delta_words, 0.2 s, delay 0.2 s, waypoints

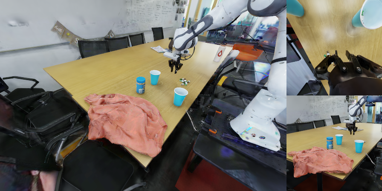R 296 435 927, 5 100 -1, -61 3 79, 41. Camera 565, 2 61 79, 100 -4 0

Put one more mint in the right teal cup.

R right 49 down 6 near 9 ccw 3 tipleft 2 close 1
